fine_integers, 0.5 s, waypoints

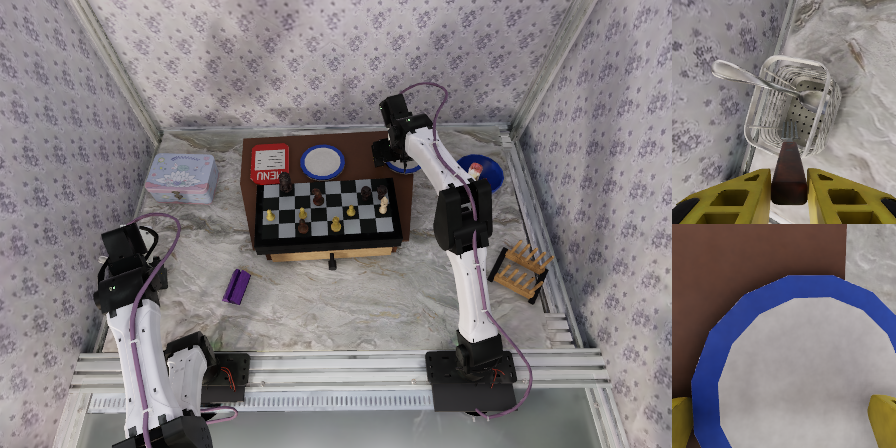R 548 -176 112, 46 -9 -88, 10 -98 16, 86. L 169 427 191, 42 48 -77, 28 -87 -39, 16. Camera -171 -6 974, 50 1 -86, -1 -100 -1
54793,-17604,11221,29235,2029,7002,8597,16905,42725,19121,-25685,-2448,-6794,1567

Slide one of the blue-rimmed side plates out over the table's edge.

55264,-17458,11243,29358,2188,7367,8694,16533,42054,18809,-26119,-2437,-6577,0
